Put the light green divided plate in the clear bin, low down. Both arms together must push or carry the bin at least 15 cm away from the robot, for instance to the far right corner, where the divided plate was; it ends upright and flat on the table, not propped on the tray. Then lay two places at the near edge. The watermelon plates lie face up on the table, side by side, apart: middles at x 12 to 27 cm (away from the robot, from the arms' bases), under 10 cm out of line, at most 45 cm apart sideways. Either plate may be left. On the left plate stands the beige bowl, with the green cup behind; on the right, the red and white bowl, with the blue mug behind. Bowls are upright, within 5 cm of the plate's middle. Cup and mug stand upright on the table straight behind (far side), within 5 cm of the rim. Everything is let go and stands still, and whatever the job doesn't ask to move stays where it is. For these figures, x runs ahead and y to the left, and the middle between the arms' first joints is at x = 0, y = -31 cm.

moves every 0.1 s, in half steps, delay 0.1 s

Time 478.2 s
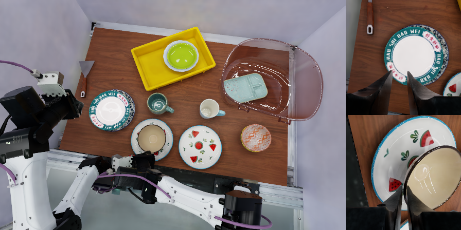C578 R468684244466582546514456589005 L409647292498571570600499503022

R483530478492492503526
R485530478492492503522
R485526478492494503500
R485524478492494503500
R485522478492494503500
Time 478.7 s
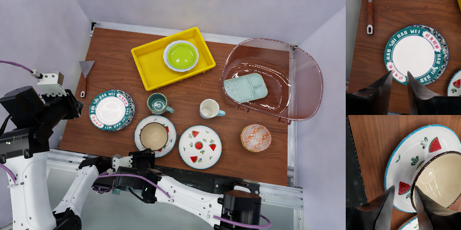C578 R468685244466582546514456589030 L409647292498571570600499503022

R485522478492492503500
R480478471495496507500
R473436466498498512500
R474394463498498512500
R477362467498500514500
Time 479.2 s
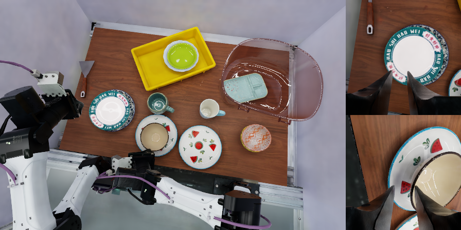C578 R466681242466582546512456589030 L409647292498571570600499503022

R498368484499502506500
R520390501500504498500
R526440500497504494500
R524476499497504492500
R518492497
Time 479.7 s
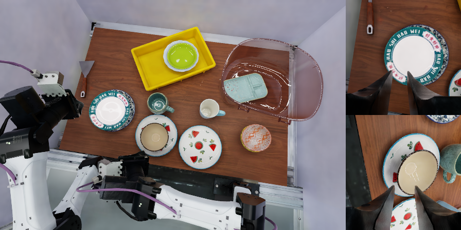C578 R466664242466582546513455588030 L409647292498571570600499503022

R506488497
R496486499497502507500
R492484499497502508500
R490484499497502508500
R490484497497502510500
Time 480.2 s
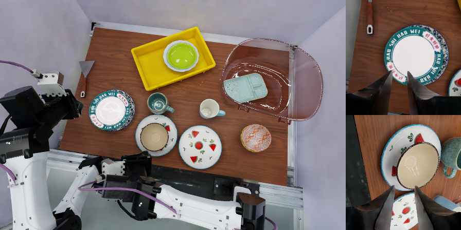C578 R468665242469583546512455588030 L409647292498571570600499503022

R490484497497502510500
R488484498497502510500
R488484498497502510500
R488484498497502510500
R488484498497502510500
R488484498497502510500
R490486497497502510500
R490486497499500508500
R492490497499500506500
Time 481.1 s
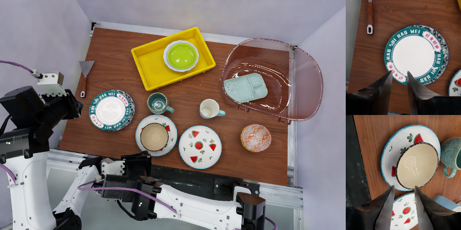C578 R468664242468583547513455588030 L409647292498571570600499503022

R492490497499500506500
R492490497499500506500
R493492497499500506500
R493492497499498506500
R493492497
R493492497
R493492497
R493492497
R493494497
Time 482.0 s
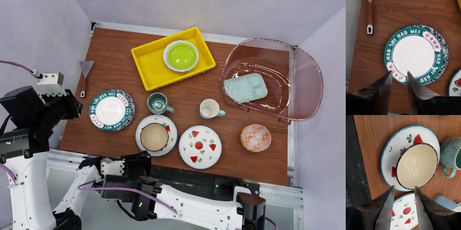C578 R468663242467582547514455588030 L409647292498571570600499503022

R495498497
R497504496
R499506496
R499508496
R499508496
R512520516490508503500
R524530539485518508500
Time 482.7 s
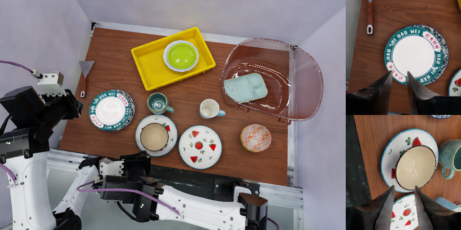C578 R467662242465581546515456588030 L409647292498571570600499503022

R539536557480528513492
R551538571476534518492
R536532549480526515494
R534530541480522517493
R534532539481520519493
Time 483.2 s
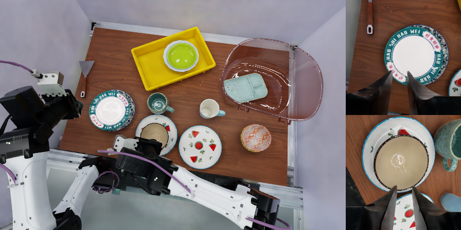C578 R476665256466583545536467587020 L409647292498571570600499503022

R540536541480520517495
R550536549481524519493
R548536550481522521494
R549540547479520521500
R530532528482512517500
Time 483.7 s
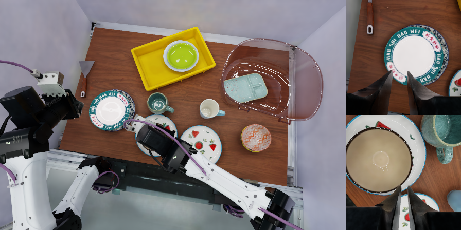C578 R488670267465583543554480582008 L409647292498571570600499503022

R528534528483514519500
R531540530481516521500
R534542527481516519500
R537548533477524522492
R529554530475526526492
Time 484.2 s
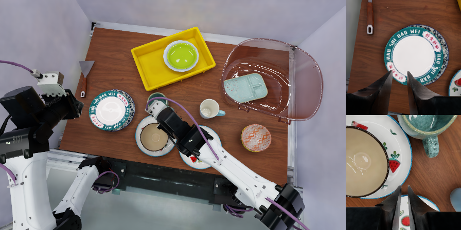C578 R497674276463583542567493574004 L409647292498571570600499503022

R519568519472528530500
R514580514468532533500
R505594507472528530500
R499608504474524528500
R492612497479514519500
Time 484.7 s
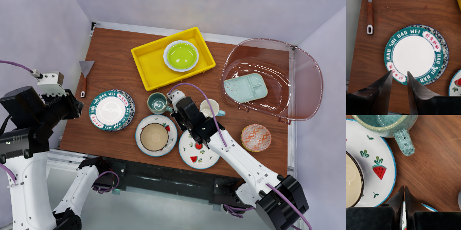C578 R503684282457581540580514558000 L409647292498571570600499503022

R489608494484506512500
R476574487491502507500
R467548483497498505500
R464532477
R461530469
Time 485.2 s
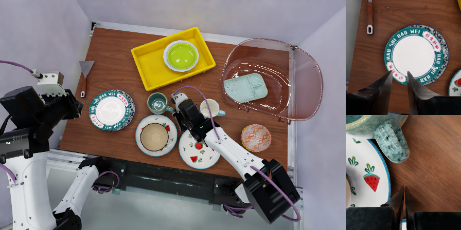C578 R500694281453579539581521554000 L409647292498571570600499503022

R467532466493498497500
R471534470493500497500
R470532472493500497500
R461528469494498499500
R467530470494496499500
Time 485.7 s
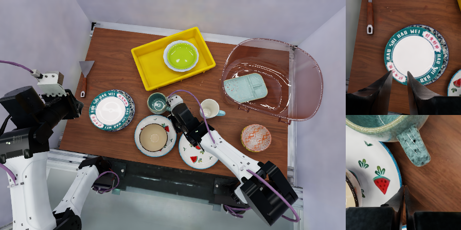C578 R496693279454579541582520554000 L409647292498571570600499503022

R474528477494496499500
R495504493494496501500
R513482504492496501500
R517452508492496501500
R519424507494494501500
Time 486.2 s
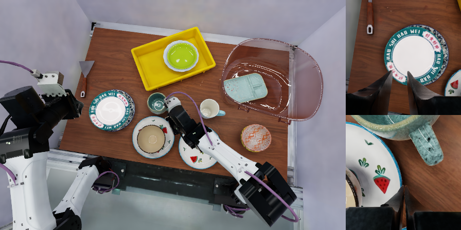C578 R495692278454579539582521554000 L409647292498571570600499503022

R517412504496494501500
R516418496496492499500
R512460484491490495500
R513496478489492492500
R511520476489492492500
